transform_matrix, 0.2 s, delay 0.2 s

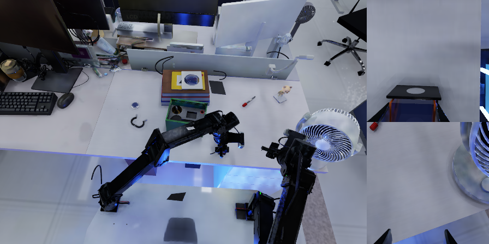R 201 -376 207, 66 -25 -71, -36 -93 0, 44. L 278 -185 43, -2 -33 -94, -100 7 -1, 38. Camera -137 9 932, 52 1 -85, 5 -100 2
right matrix: 0.662 -0.357 0.659 0.201 -0.254 -0.934 -0.250 -0.376 0.705 -0.002 -0.709 0.207; gripper: 0.044
left matrix: -0.065 -0.998 -0.015 0.278 -0.941 0.066 -0.333 -0.185 0.333 -0.007 -0.943 0.043; gripper: 0.038

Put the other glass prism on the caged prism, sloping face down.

right matrix: 0.663 -0.356 0.659 0.202 -0.253 -0.935 -0.250 -0.375 0.705 -0.001 -0.709 0.207
left matrix: -0.063 -0.998 -0.015 0.278 -0.941 0.065 -0.333 -0.185 0.333 -0.006 -0.943 0.038; gripper: 0.027
